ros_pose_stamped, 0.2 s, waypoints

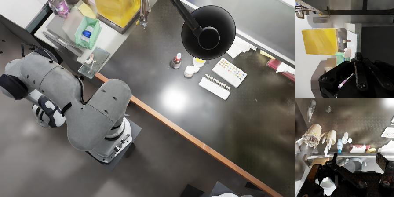R 349 -358 578, 48 -1 -88, 0 100 -1, 87. L 139 697 6, 100 1 -5, -5 0 -100, 2. Camera -41 91 1206, 24 17 -96, 57 -82 0
right_pose: {position: {x: 0.3485, y: -0.3582, z: 0.5785}, orientation: {x: -0.003, y: 0.969, z: -0.005, w: 0.247}}
right_gripper: {position: 0.0875}
left_pose: {position: {x: 0.1387, y: 0.6970, z: 0.0056}, orientation: {x: -0.514, y: 0.512, z: -0.485, w: 0.489}}
left_gripper: {position: 0.0023}

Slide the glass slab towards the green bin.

right_gripper: {position: 0.0876}
left_pose: {position: {x: 0.1394, y: 0.6993, z: 0.0078}, orientation: {x: -0.532, y: 0.501, z: -0.470, w: 0.495}}
left_gripper: {position: 0.0004}
